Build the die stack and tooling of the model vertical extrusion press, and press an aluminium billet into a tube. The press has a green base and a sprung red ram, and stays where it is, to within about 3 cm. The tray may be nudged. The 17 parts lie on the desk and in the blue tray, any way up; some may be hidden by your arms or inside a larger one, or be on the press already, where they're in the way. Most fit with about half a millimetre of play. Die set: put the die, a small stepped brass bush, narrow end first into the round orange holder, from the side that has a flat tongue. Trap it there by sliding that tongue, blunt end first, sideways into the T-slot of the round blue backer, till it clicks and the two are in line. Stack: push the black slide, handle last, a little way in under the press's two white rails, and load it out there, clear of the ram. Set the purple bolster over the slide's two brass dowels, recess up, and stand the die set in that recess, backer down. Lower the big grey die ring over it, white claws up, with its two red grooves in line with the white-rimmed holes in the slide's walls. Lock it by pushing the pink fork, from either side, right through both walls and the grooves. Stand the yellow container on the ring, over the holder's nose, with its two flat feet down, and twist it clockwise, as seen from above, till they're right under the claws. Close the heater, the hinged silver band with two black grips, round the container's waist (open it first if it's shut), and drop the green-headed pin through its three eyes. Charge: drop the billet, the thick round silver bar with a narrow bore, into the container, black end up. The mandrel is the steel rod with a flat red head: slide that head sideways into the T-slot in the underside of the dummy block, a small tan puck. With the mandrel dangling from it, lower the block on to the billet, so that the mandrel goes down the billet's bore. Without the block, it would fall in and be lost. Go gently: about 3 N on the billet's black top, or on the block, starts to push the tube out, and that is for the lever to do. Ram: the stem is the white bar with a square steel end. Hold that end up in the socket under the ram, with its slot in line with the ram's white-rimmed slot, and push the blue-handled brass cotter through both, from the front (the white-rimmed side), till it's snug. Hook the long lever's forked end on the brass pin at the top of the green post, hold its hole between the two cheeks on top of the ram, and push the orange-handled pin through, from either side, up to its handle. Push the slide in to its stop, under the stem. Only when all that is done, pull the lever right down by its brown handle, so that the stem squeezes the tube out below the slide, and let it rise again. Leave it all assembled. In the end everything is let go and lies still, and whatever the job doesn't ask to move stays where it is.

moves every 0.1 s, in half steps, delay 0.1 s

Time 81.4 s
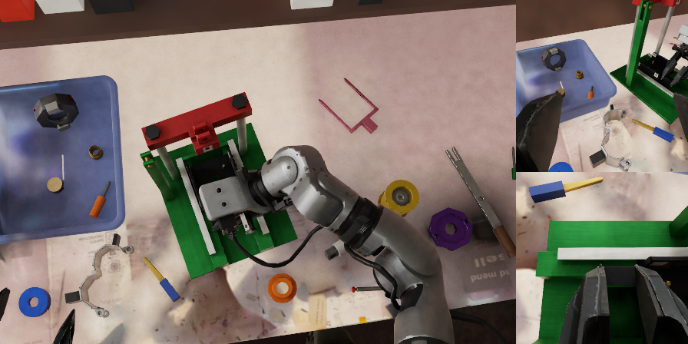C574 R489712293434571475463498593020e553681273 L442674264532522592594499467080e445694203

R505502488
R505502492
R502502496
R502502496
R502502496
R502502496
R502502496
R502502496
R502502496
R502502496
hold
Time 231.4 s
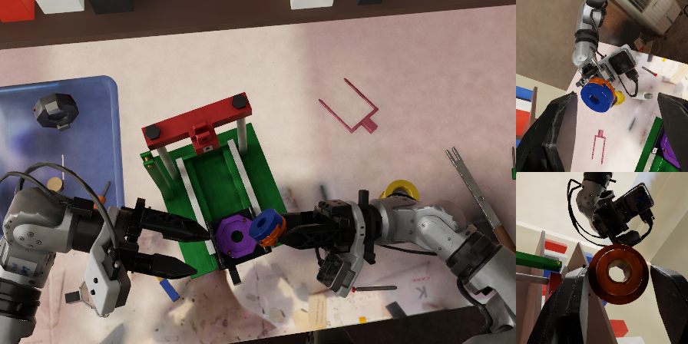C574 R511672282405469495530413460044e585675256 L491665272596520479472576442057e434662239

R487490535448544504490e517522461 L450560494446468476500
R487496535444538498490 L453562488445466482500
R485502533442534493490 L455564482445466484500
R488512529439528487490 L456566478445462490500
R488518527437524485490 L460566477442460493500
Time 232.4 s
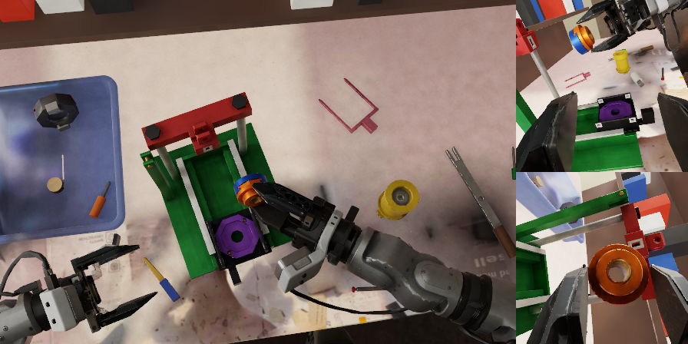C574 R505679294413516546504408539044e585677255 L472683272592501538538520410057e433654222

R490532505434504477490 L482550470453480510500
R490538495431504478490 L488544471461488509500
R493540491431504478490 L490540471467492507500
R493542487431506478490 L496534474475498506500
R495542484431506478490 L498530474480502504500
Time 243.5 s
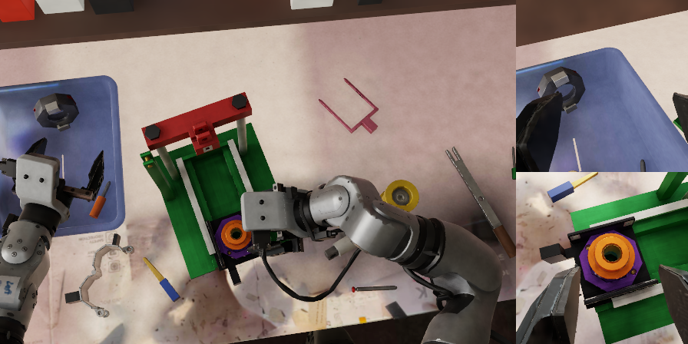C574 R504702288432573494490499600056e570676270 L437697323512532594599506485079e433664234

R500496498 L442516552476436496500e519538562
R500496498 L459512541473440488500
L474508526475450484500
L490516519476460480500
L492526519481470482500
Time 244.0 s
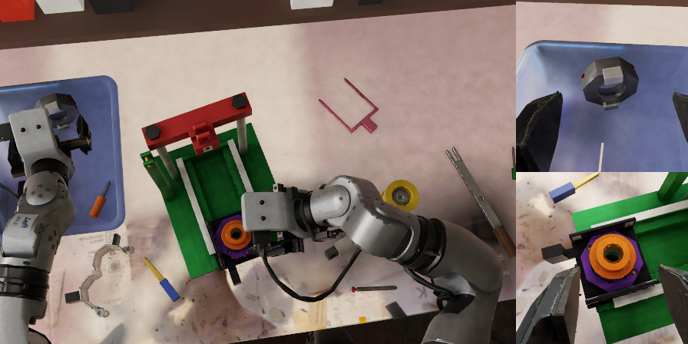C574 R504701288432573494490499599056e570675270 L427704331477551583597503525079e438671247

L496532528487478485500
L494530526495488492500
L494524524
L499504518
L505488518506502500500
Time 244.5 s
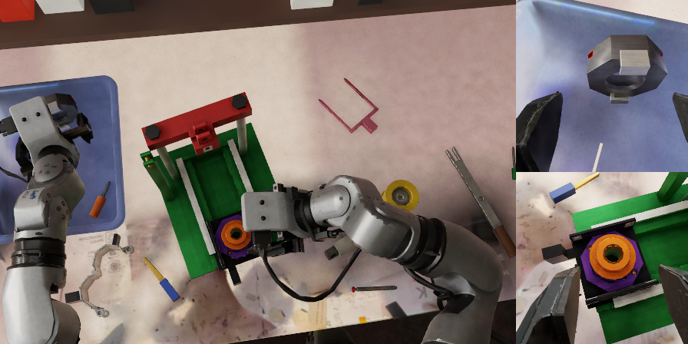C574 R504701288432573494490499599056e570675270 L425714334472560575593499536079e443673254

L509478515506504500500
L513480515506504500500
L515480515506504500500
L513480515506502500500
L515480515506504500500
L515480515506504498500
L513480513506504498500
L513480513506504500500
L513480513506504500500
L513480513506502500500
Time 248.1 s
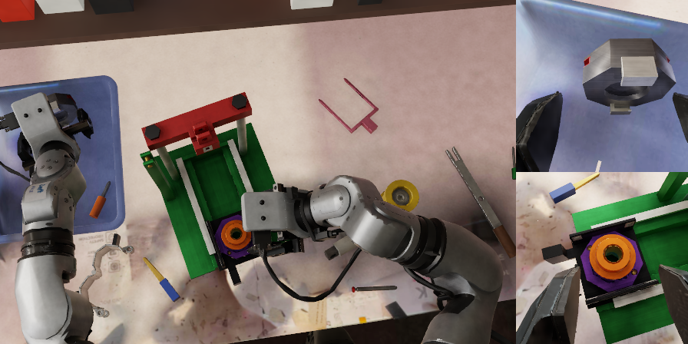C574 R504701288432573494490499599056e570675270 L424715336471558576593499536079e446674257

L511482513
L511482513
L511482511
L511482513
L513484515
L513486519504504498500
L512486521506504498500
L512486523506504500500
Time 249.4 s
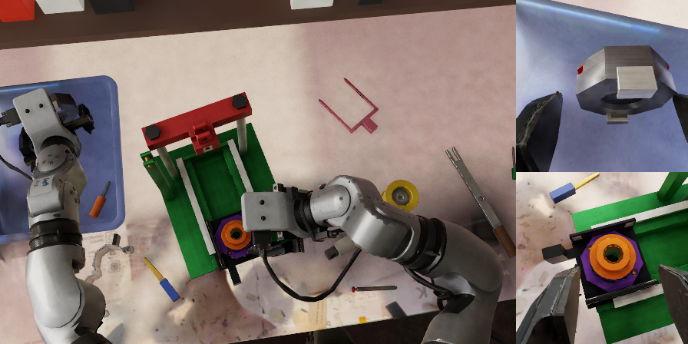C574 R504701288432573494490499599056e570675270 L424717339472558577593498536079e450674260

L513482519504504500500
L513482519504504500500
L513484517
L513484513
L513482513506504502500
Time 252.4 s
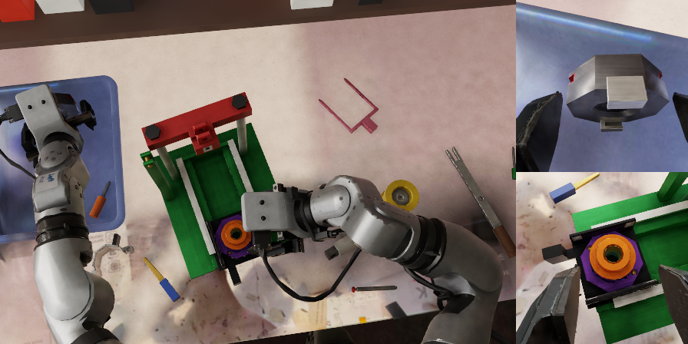C574 R504701288432573494490499599056e570675270 L425716340472557577594498535079e452674262

L513484511
L513484511
L515482513504504500500
L513484513
L513484511
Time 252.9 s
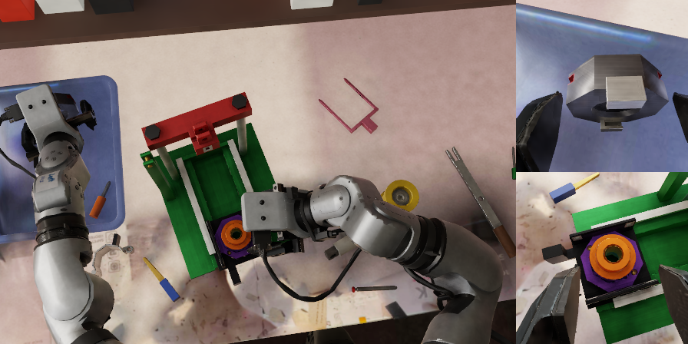C574 R504701288432573494490499599056e570675270 L425716340472557577594499535079e452674262

L515484513
L517482513504506498500
L513484513
L513484513
L511484511504502500460
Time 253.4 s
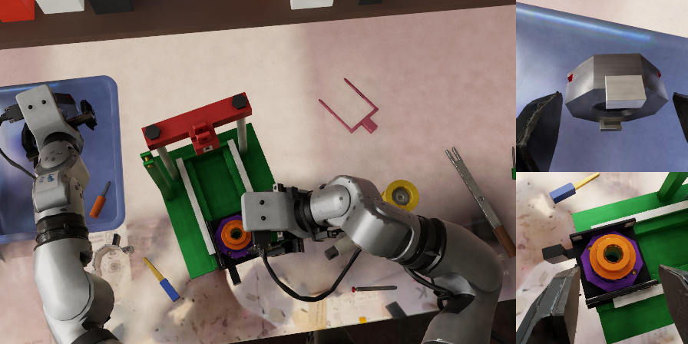C574 R504701288432573494490499599056e570675270 L425716340472557577594498535079e452674262

L515484513504504502460
L517482513504504500460
L513482513504504500460
L515482513504504500460
L515484513504504500460
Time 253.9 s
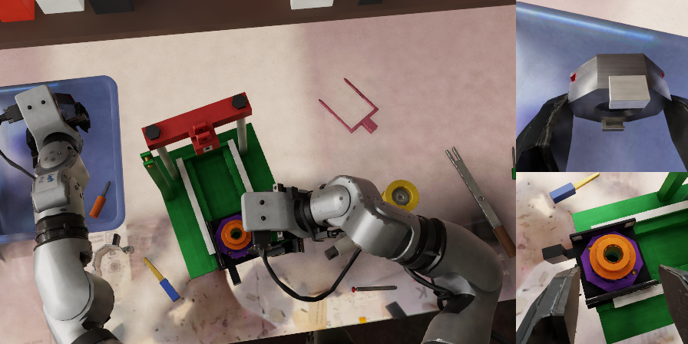C574 R504701288432573494490499599056e570675270 L424716340472557577594498535062e452674262

L515482513
L515484513
L515482513
L515482513
L515482513
L515482513
L513482513
L511484513
L509488509
L506492506
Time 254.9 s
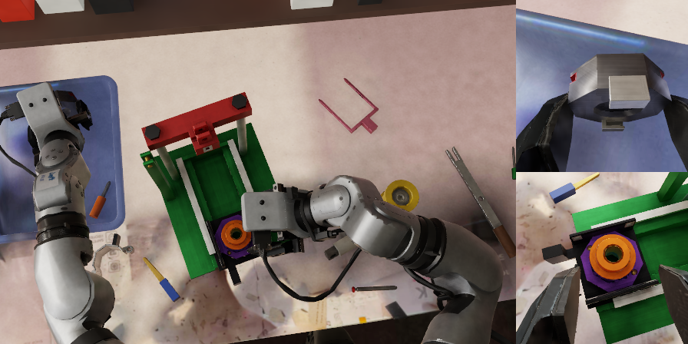C574 R504701288432573494490499599056e570675270 L426716341473557578594498534062e452674262

L504490506
L502492504
L502492504
L504492506
L504492504
L502492504
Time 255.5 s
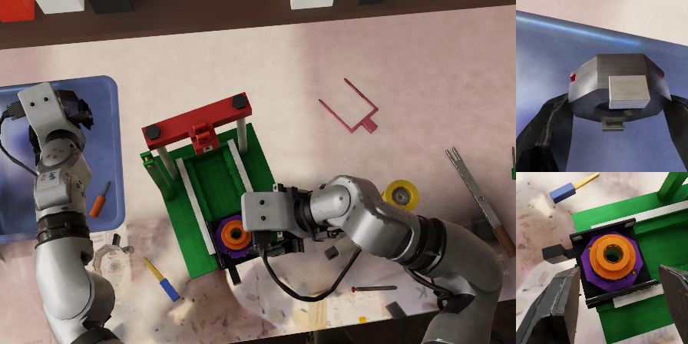C574 R504701288432573494490499599056e570675270 L426716341473557578594498534062e452674262

L504490506
L502494504
L502494504
L506492506
L506492506
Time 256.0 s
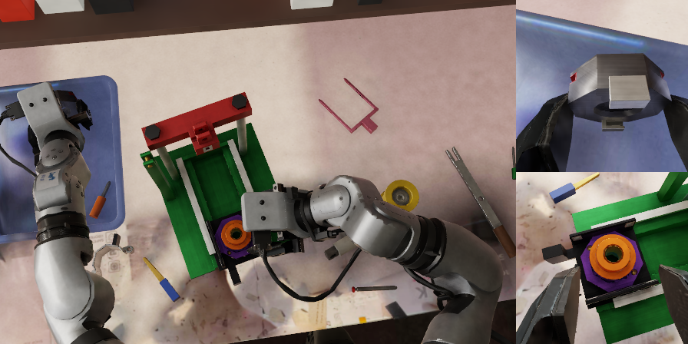C574 R504701288432573494490499599056e570675270 L425715341473556578594498534062e452674262

L502482502
L496472498500500500490
L494466496
L496466494498498498490
L500472500
L506480504
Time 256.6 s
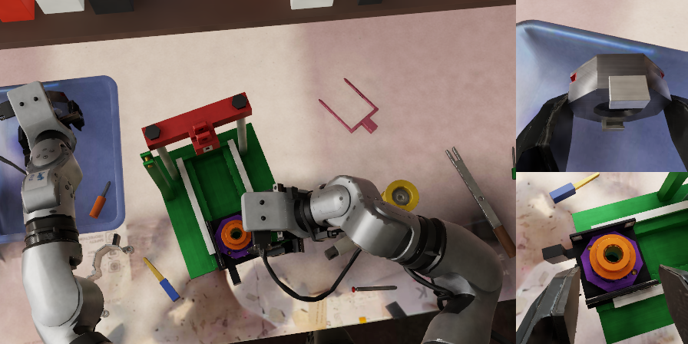C574 R504701288432573494490499599056e570675270 L423711339471558576593500536062e450672261

L507488507
L507488507
L506488506
L507488507
L506488506
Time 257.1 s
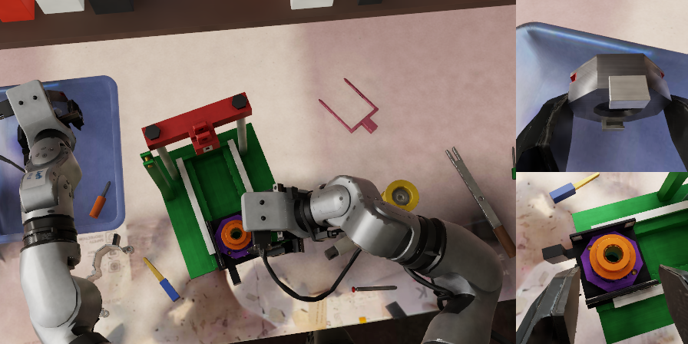C574 R504701288432573494490499599056e570675270 L423711339471558576593500535062e449671261

L506488506
L504490506
L504488506
L504488506
L504488506
L504488506
L504488506
L504490506
L504490506
L504492504
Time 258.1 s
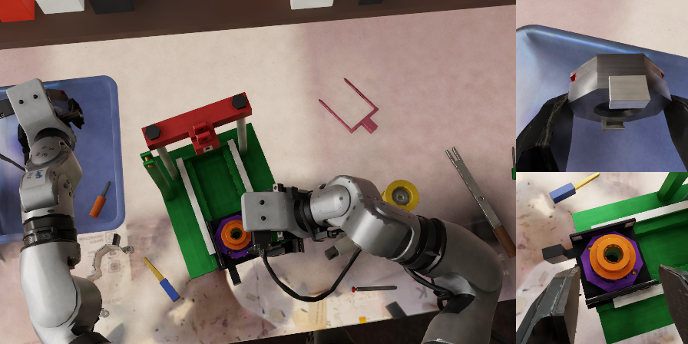C574 R504701288432573494490499599056e570675270 L423711339471558576593500536062e449671261

L504492504
L504492504
L504492504
L504492504
L504494504
L504492504
L504492504
L504492504
L504494504
L504494504
L504494504
L504494504
L504494504
L502494504
L502496502
L502496502
L504498502
L502498502
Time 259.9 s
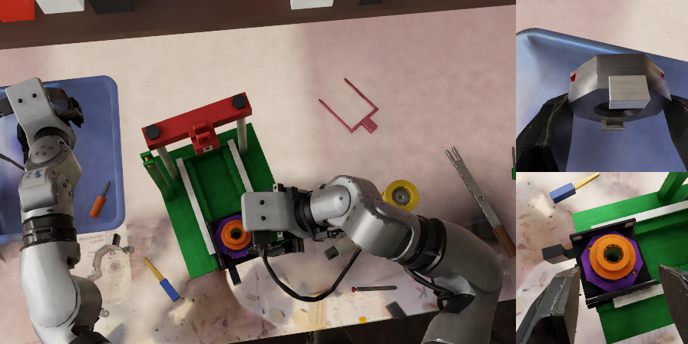C574 R504701288432573494490499599056e570675270 L424710340471557577593499535062e449671261

L502498502
L502498502
R506482500 L502484502
R514466501 L502468502
R524456498497502508500 L508444499507506509490
R531458492495504514500 L510426497513510517490
R533470487492510525500 L522402496522518530490
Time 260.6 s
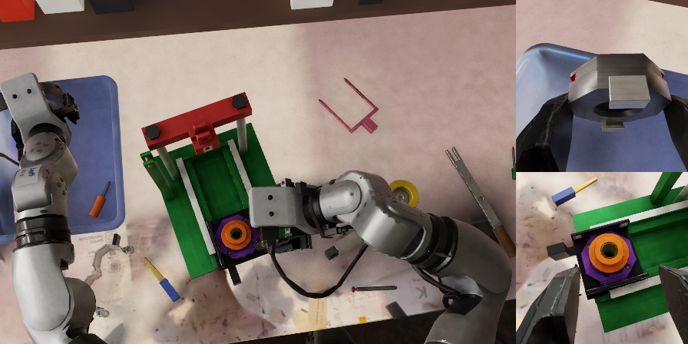C574 R508695289430571495492499600056e574674267 L422701339469553579594503535062e446668258

R533480485491512533500 L536390497525524538490
R542486481496522544500 L539374493530528547490
R550480482502528550500 L543364493536530553490
R560476479510534551500 L545362492538530555490
R566468481518536550500 L549362490540532555490e483488467
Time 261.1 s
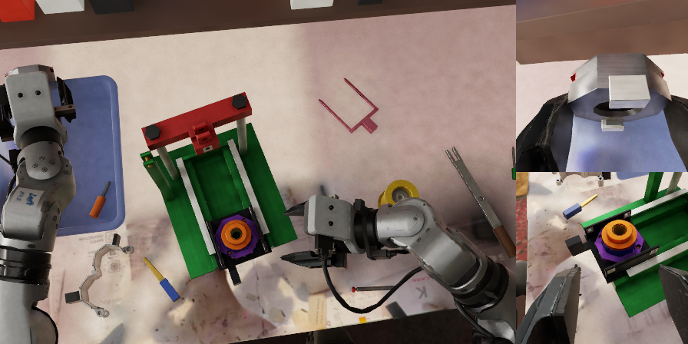C574 R519696283412548505510508599056e585682248 L429676337473526593594530519062e439663248

R570468481523534540500 L555368486540532555490e486492471
R568466483525530534500 L560366483542532554490
R555474486524520524500e488522403 L566368479544530554490
R545482486519512518500e484518428 L576376476542532554490
R525490490509504507500 L586386473542534554490
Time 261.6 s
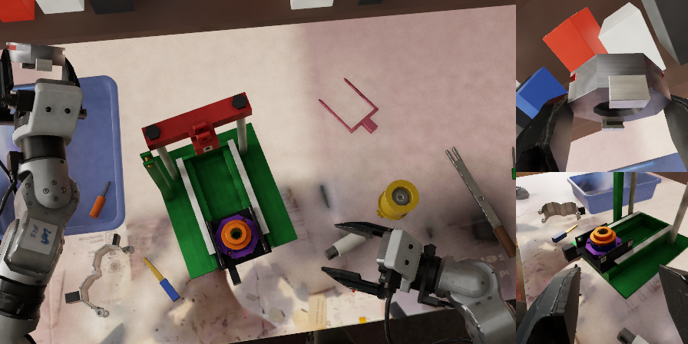C574 R533692279407522530531500595056e589688223 L443650334493493600579561510062e436660243

R513500493 L591396471542534554490
R502504494 L597408470542534552490
R501506492 L601412466542534552490
R498506494 L604422458540534551490
R498506494 L604432452540534553490
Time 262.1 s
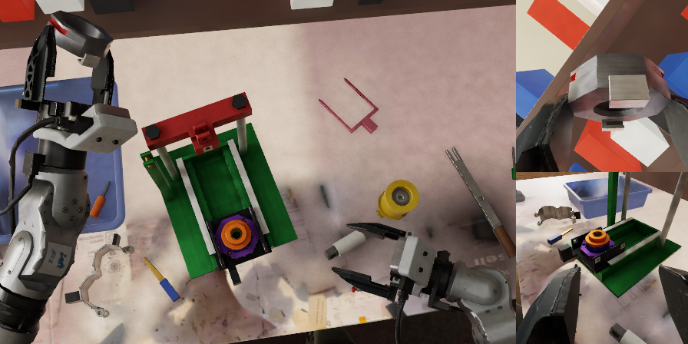C574 R535692279408521532532498595056e588689220 L464631328526469591554583513062e436658242

R499508492 L609448446538536553490e503510510
R499508492 L609458443538536551490e505512514
R499508492 L608466430540536549490
R498508494 L607470422542536550490
R498508494 L607492418538536551490
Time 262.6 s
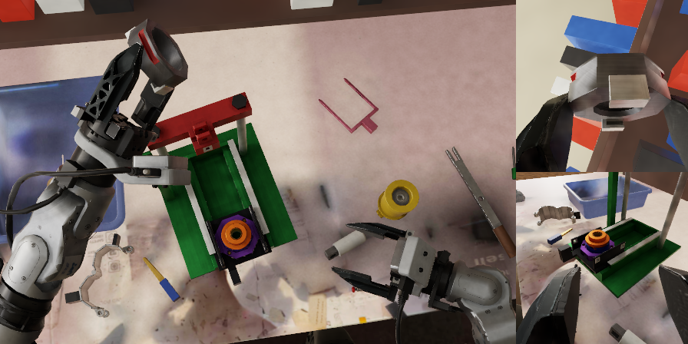C574 R535692279408521532532498595056e588689220 L489624315562465570524594526062e436658243

R499508492 L605504418536536551490
R499508492 L597524419532536553490
R499508492 L591536421532534553490
R499508492 L576552424530534555490
R499508492 L568562425530534555490e509506519
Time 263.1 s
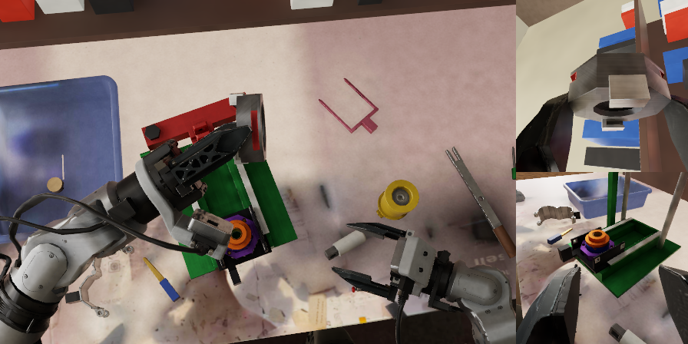C574 R535692279408522532532498595056e588689220 L511629296590483541496588547062e437657245

R498504494 L554576430528532556490e507510517
R498502496 L541580433530530555490
L525588440530528555490
L519598443530528557490
L505600458528526556490
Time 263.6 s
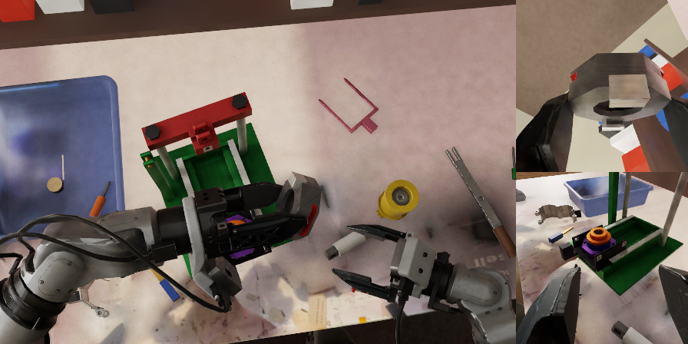C574 R535692279408522531532499595056e588689219 L519649281596519519473569568062e439657248

L496602470527524558490
L483604489525522558490
L472604502525520560490
L460602519525516560490
L451600530527514560490e518514530
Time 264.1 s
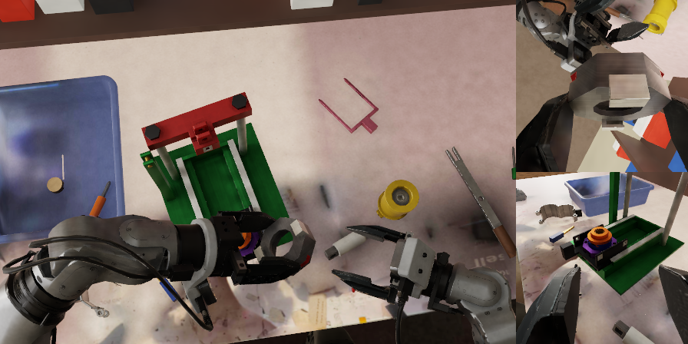C574 R535693278408522531532499595056e588688219 L515672277581558510463537585062e441657251

L445600540527512560490e518518528
L442594546529510559490
Re506490498 L444588548528508554490
Re506490498 L451586540524508548490
L463578531519506536490
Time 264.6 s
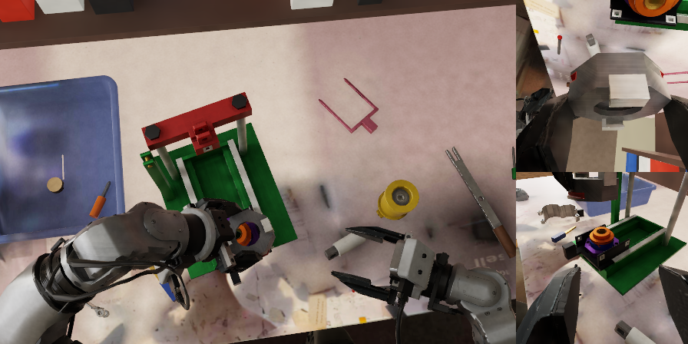C574 R535692278407523529530499595056e588688219 L502693285551584518463503593062e444659255

R502500504 L474570522514504527490e496502498
R502500504 L491550513507504513490e496496496
L499536508
L504520504
L504508502
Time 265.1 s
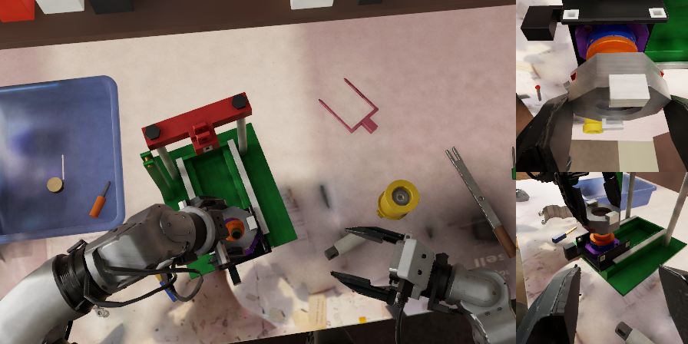C574 R535692278407522530531500595056e589687219 L498704287541589521465494593062e444660255

L504502502
L504500502
L504500504
L504500504
L504500502
L504500502
L504500502
L504500502
L504500502
L504500502
L504500502
L504498502
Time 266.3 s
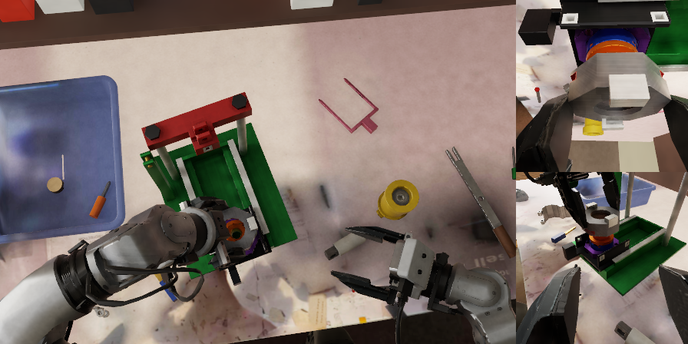C574 R535692278407522530531500595056e589687219 L498704287541589521465494593062e444660255

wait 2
L502502500
L504504500
L502506500
L502506502
L502508500
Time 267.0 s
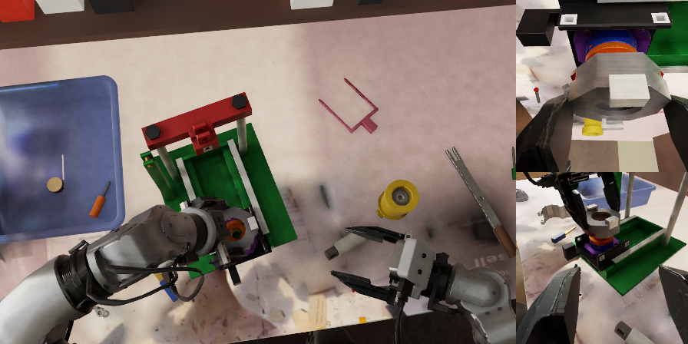C574 R535692278407522530531500595056e589687219 L499705287542588521465494593062e444661255

L500508500e498490498
L502508498e498490496
L500510498
L502512494
L500510498
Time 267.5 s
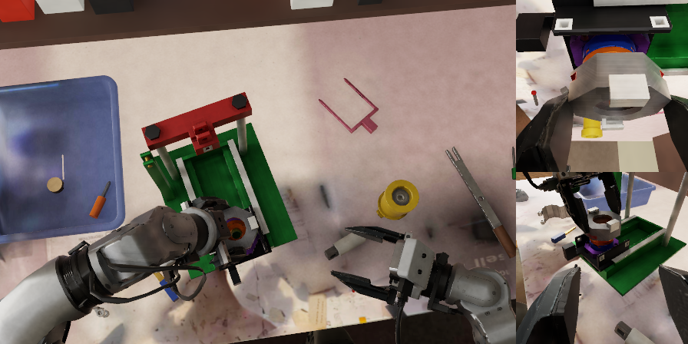C574 R535692278407522530531500595056e589687219 L499706288542588522465494593062e443660255

L500508498
L500508498
L500506498
L500504498
hold
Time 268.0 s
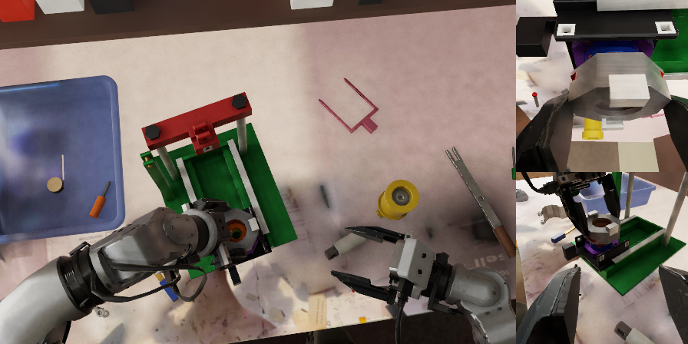C574 R535692278407522530531500595056e589687219 L499708287542588522465494593062e443661255

hold
hold
L502504496498498502490
L500504496
L500502494
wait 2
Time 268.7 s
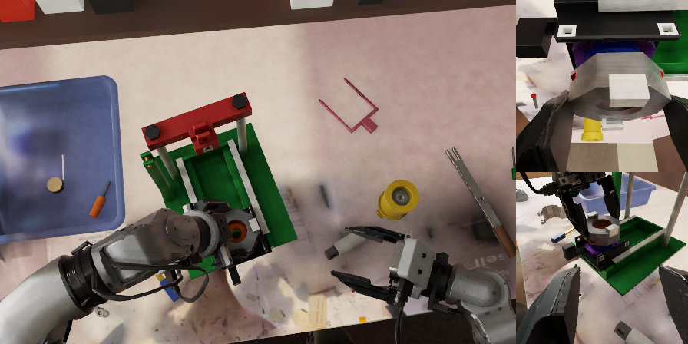C574 R535692278407522530531500595056e589687219 L499708287541589522464494593062e444661255

hold
hold
hold
hold
hold
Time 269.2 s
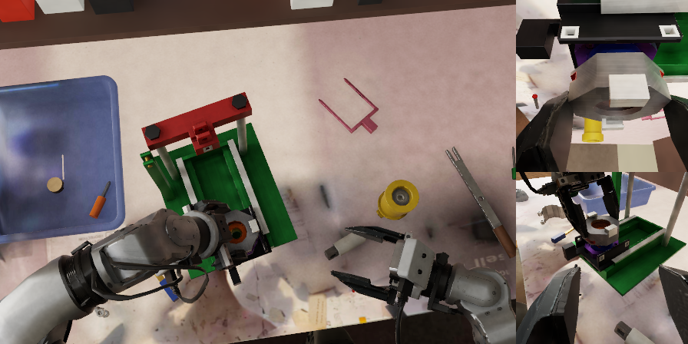C574 R535692278407522530531500595056e589687219 L499708287541589521464494593062e444661255

L500502500
hold
L500504500
L500504500
L500506500
L500506498
L500506498
L498504500
L498504502500504498490e496488496
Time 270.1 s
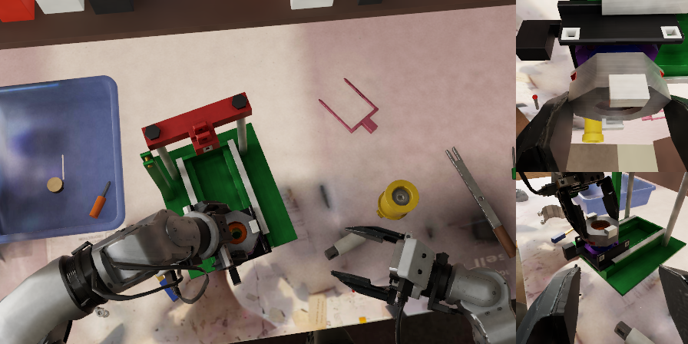C574 R535692278407522530531500595056e589687219 L499708287541589521464494593062e443661255

L500506502e498488496
L500506502500504500490
L502508498
L502504498
L502504498
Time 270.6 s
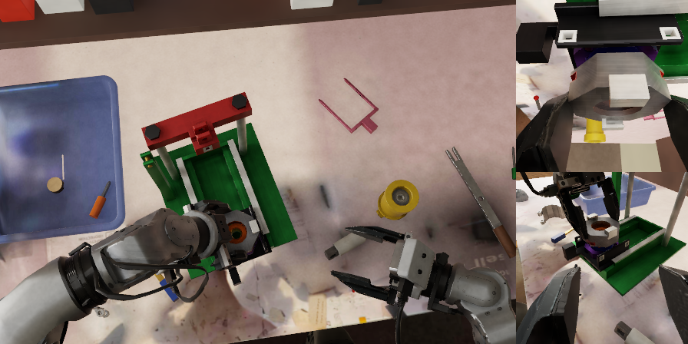C574 R535692278407522530531500595056e589687219 L499709287542588521466494594062e443659255

L502504496500496500490
L500504496500494500490
L500504496498494500490
L498502498
L498504498
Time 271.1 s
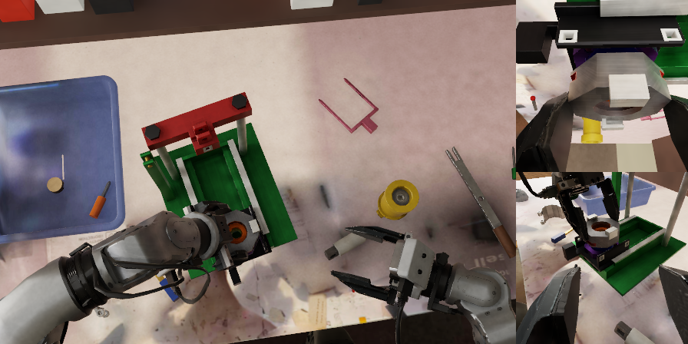C574 R535692278407522530531500595056e589687219 L499709287541589523463493593062e443659255

L498504498
L498504500e498490496
L498504500498504500490e498488496
L498506498
L500508498
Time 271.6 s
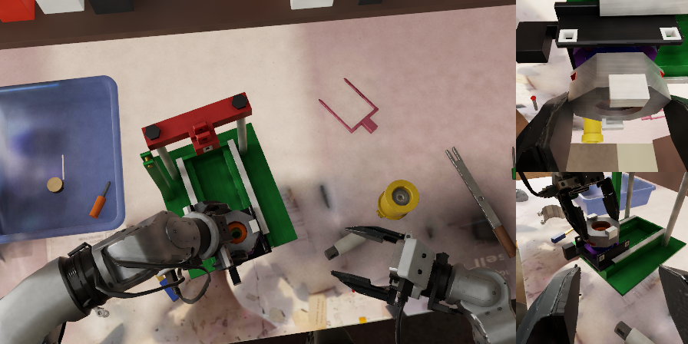C574 R535692278407522530531500595056e589687219 L499709287541588522465494593062e443658255

L498508500
L498508500
L498510500
L498512500
L498512498
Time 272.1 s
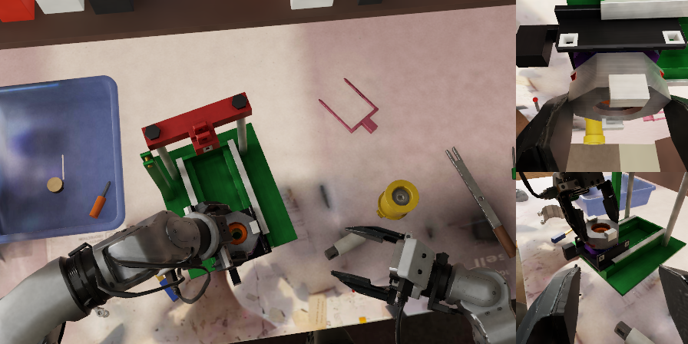C574 R535692278407522530531500595056e589687219 L499710287542588521465494594062e443658255

L498512498
L498514498
L498514498
L498512498
L498512498
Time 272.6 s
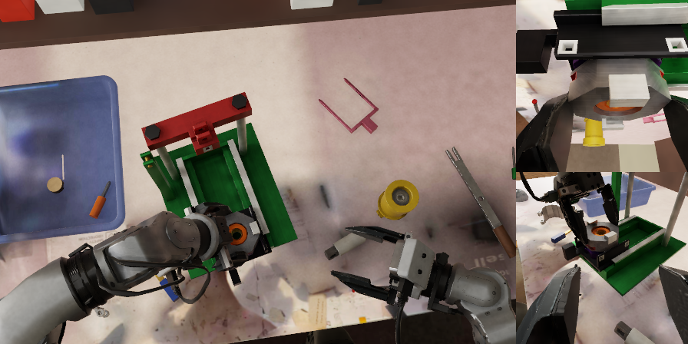C574 R535692278407522530531500595056e589687219 L499711287542588521465494593062e443659254

L498512498e502492500
L496512498e502492500
L496510498
L496508498
L496506498
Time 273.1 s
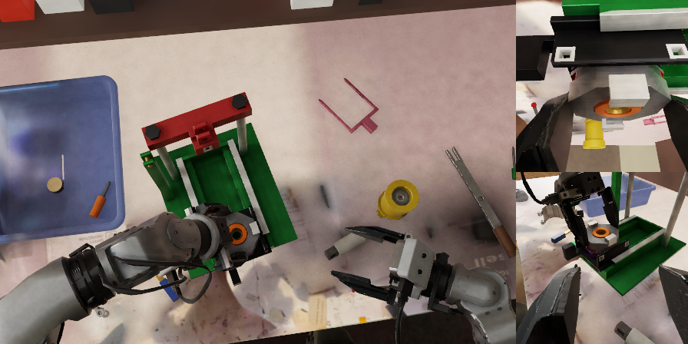C574 R535692278407522530531500595056e589687219 L499712287542588521465494594062e443658255

L498506498
L496506500
L496506500
L498506498
L498504496
L498504496
L496504498
L496504498
L496504498
L496504500
L496504500
L496504500
L498504498
L498504498
L498504498
L498502498
hold
L498500498500500500514
L498502498500500500514
L498502498500500500512
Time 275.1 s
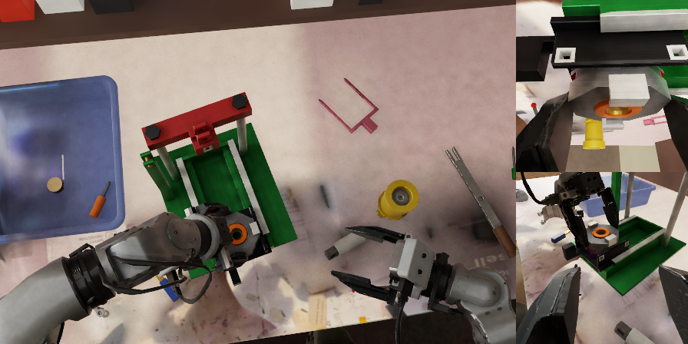C574 R535692278407522530531500595056e589687219 L499712287542588522465494593073e443658254

hold
hold
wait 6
R509500517500506498500 L498496498
R519500534498510494500 L496490498
R533504561497516488483 L492480497
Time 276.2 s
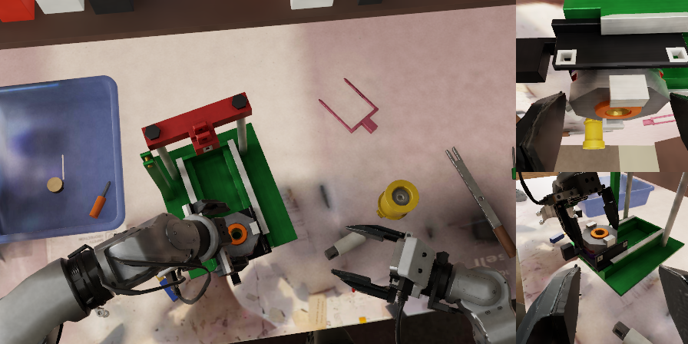C574 R536692280408523533533498594056e589686222 L498712287541588522464493593074e443657254

R542504576493520483483 L490470495
R552514598490528479489 L487460493
R561526611484532477500 L487456491
R566540624478536474500 L491470493
R570554628472540470500 L496486496
